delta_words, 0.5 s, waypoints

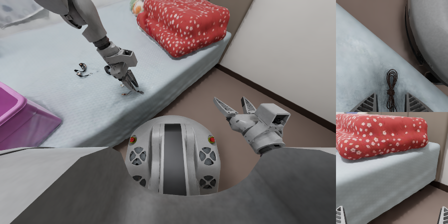R 282 361 252, 0 34 94, 100 -1 0, 119. L -200 438 393, 20 98 -2, -10 0 -100, 34. Base. Head 0 62. Camera 482, 0 89 46, 100 0 0

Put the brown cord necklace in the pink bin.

R right 0 L down 23 near 1 tipaway 0 open 1 B500500500 E500499
